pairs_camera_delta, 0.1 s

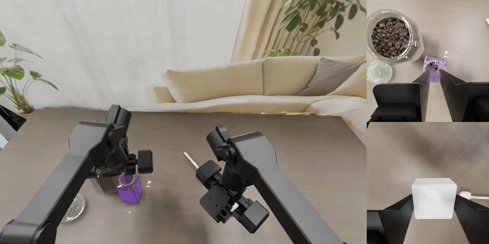R 111 222 528, -2 72 70, -64 -55 54, 54. L -181 151 596, -6 50 86, 99 -6 10, 16. Camera 686, 2 -72 -70

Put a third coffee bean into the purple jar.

R: rotation rx=+0.1 ry=+0.0 rz=+0.0 grip=-41 | L: position x=-39 y=-14 z=+6 rotation rx=-0.1 ry=+0.3 rz=+0.3 grip=-1
